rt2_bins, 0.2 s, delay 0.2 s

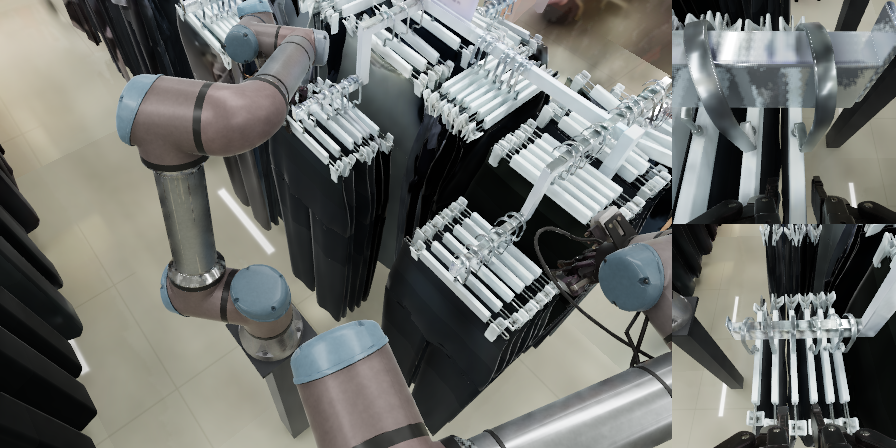R 417 -116 1322, 0 47 -88, 100 1 0, 21. L 343 622 1134, -1 -43 -90, -100 1 1, 29. Camera -163 -208 2127, 34 43 -84, 79 -62 0

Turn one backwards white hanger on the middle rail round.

0 128 128 128 128 128 128 196 128 128 128 128 128 128 254
